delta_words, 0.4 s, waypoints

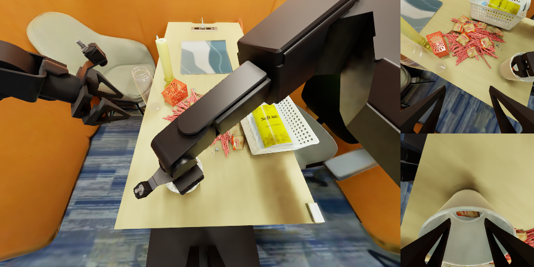R -43 381 89, 1 100 0, -60 0 80, 63. L -207 257 238, 54 79 30, 49 -1 -87, 82. Base. Camera 443, 1 86 51, 100 -1 0

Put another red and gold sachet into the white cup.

R away 2 cw 1 close 1 L right 0 B500500500
